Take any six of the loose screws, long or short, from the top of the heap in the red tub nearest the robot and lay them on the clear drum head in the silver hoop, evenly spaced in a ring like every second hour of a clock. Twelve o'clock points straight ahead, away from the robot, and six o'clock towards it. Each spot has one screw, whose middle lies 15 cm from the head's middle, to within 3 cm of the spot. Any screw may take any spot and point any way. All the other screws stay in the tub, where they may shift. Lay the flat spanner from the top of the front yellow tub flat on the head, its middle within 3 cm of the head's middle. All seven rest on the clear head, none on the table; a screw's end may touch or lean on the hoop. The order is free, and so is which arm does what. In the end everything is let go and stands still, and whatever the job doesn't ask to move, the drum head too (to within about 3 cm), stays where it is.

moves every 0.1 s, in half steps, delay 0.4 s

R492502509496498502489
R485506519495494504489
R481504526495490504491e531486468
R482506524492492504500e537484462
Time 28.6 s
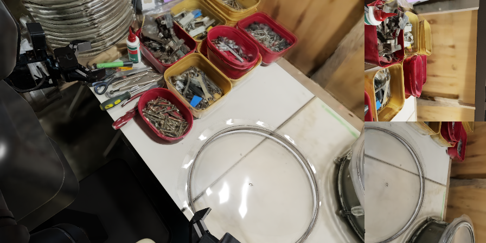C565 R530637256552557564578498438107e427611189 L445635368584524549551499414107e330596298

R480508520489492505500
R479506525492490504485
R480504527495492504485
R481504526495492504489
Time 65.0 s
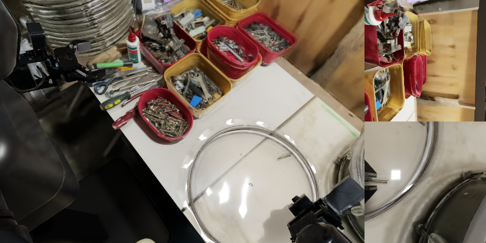C565 R591678269537588528560500420012e527578203 L445635368584524549551499414107e330596298

R502498501
hold
R497498519e503502509
R486494572507498497500e511508527
R466488647517496497500e520516554
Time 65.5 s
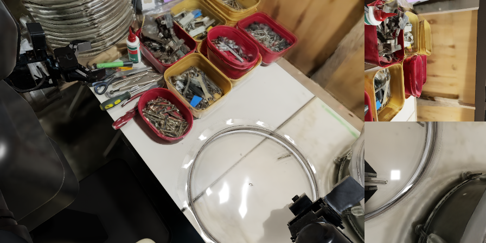C565 R591678269538588528560500420012e527578204 L445635368584524549551499414107e330596298

R435480709523498498500e526520581
R399470745523500501500e527522609
R362462758523502505500e522520627
R326458747518504509500e514516643
R295460715507506514500e502508654
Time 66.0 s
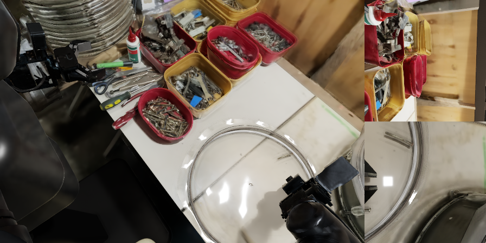C565 R586675293540584535559506419012e530581214 L445635368584524549551499414107e330596298

R272464673497506519500e488500657
R261470623487506520500e473494654
R264478572476506515500e461488644
R277486526469504511500e452484631
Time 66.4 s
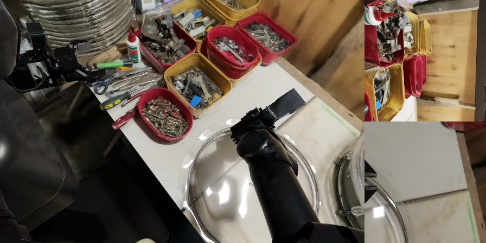C565 R560668334539582542552517417012e533584235 L445635368584524549551499414107e330596298

R305490491467500507500e448482612
R345492470469500504500e452482588
R389492468474500500500e460486565
R435494479484498499500e475492538
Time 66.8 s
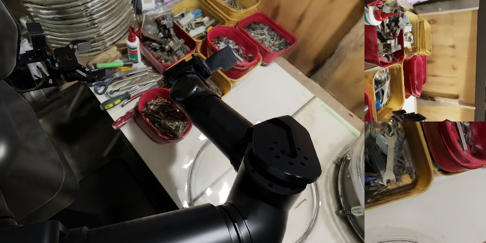C565 R515663354531591527542512410012e528583264 L445635368584524549551499414107e330596298

R474498492494498501500e490496515
R495500497
hold
hold
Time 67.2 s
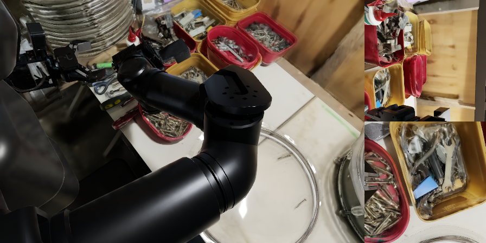C565 R488662349529596507541494409012e519580280 L445635368584524549551499414107e330596298

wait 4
R504512501
R508524503
R511532502499502497500
R509532501
R504526501e493502507
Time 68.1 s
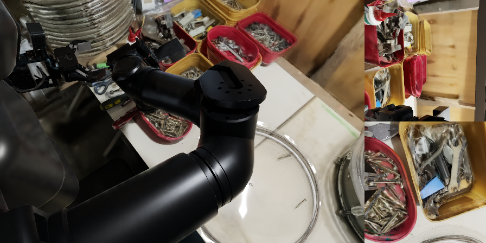C565 R486662348528596506541493409012e518580282 L445635368584524549551499414107e330596298

R504524501e494500506
R508524503
R508528503
R504528501
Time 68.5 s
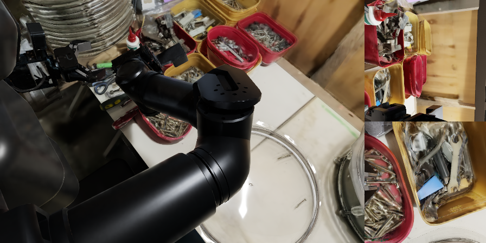C565 R487667349529595506540493409012e517582282 L445635368584524549551499414107e330596298

R503526499
R503522499
R503520499
R502518501
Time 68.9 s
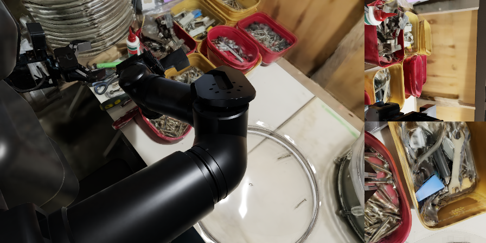C565 R489672349529595506540493409012e517583283 L445635368584524549551499414107e330596298

R502518501
R498516499e493522496
R497514498e494522494
R495514497
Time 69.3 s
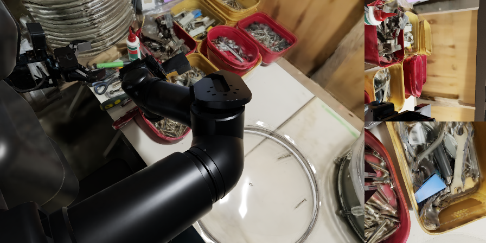C565 R490676349529595506540493409012e516585282 L445635368584524549551499414107e330596298

R498512499
R498510499
R497512498
R496512499
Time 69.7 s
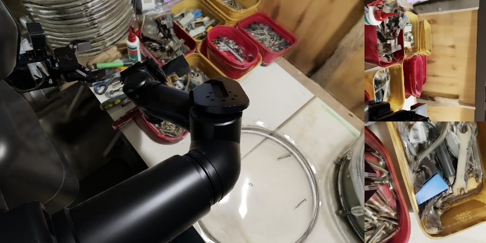C565 R490679349530595506541493409012e515587282 L445635368584524549551499414107e330596298

R497510501
R498510499e494520494
R497512498e496522492
R494514494
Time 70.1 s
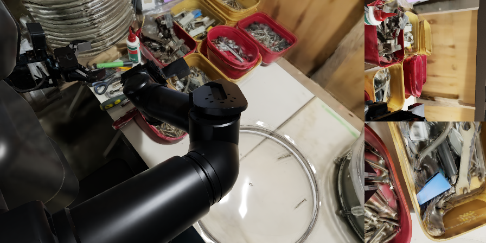C565 R490681348529595506540493409012e515589282 L445635368584524549551499414107e330596298

R496512495
R499508497
R501504498501502498488
R502502501501502498488
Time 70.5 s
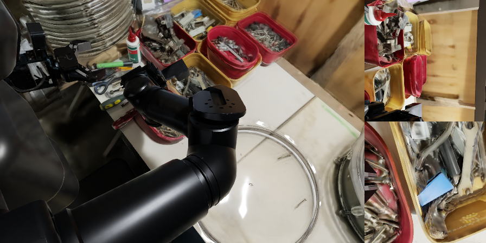C565 R489683348530595506541493409012e514591281 L445635368584524549551499414107e330596298

R498502499498500499495
hold
hold
hold
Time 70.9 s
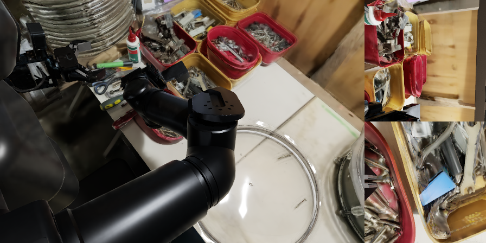C565 R490684348530595506540493408005e514592281 L445635368584524549551499414107e330596298

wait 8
R498490499
R498478499
R502470501
R509464508
R509462508
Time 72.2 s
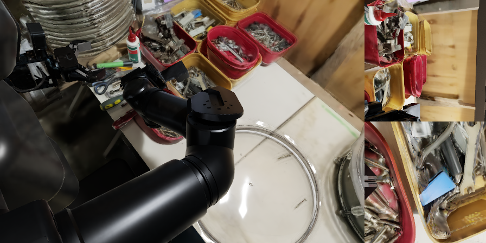C565 R489684348530595505540492409004e514592281 L445635368584524549551499414107e330596298

R507462507
R507462507
R507462507
R507460507
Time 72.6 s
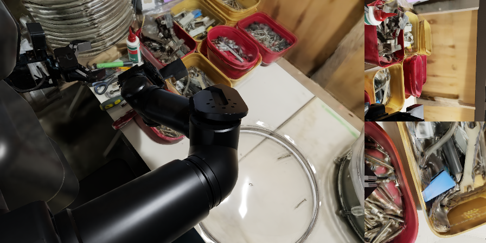C565 R488679347530595504541491409004e515590281 L445635368584524549551499414107e330596298

R507470507
R507470507
R507466507e509468504
R506460509e510462507
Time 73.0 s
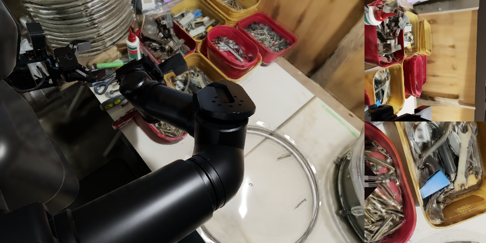C565 R488673347530595504541491409004e517587280 L445635368584524549551499414107e330596298

R508458510
R507460507
R507474507
R507486507
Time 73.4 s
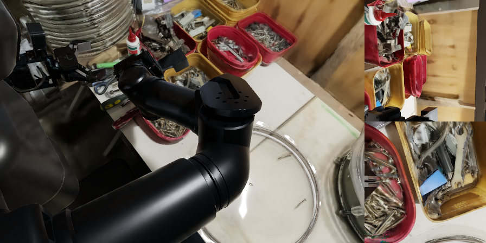C565 R488669346529596504540492409004e518584280 L445635368584524549551499414107e330596298

R506492506e502484504
R506492506e502484504
R507490507
R502496504
